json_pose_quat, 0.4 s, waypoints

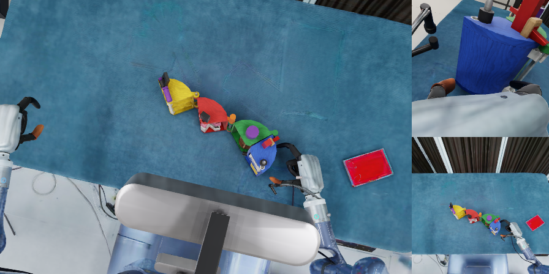R 377 -171 59, 6 90 -43, 97 6 25, 82, tips 0 84 130, -8 154 136, -13 79 74, -29 85 66, -47 88 59. L 332 440 224, 46 -38 -80, 89 24 40, 39, tips -1 98 118, 14 134 135, 23 76 92, 36 81 76, 55 87 71. Camera 216 -5 1103, 18 4 -98, 23 -97 0
{"right": {"position": [0.377, -0.171, 0.059], "rotation": [0.307, -0.530, -0.659, -0.437], "gripper": 0.082, "thumb": [0.000, 0.084, 0.130], "index": [-0.008, 0.154, 0.136], "middle": [-0.013, 0.079, 0.074], "ring": [-0.029, 0.085, 0.066], "little": [-0.047, 0.088, 0.059]}, "left": {"position": [0.332, 0.440, 0.224], "rotation": [0.318, 0.617, 0.720, 0.005], "gripper": 0.039, "thumb": [-0.001, 0.098, 0.118], "index": [0.014, 0.134, 0.135], "middle": [0.023, 0.076, 0.092], "ring": [0.036, 0.081, 0.076], "little": [0.055, 0.087, 0.071]}}

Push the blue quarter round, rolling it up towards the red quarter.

{"right": {"position": [0.370, -0.160, 0.057], "rotation": [0.307, -0.531, -0.658, -0.437], "gripper": 0.089, "thumb": [0.000, 0.085, 0.130], "index": [-0.008, 0.152, 0.137]}, "left": {"rotation": [0.322, 0.615, 0.720, -0.001], "gripper": 0.045, "thumb": [-0.001, 0.099, 0.116], "middle": [0.023, 0.076, 0.091]}}
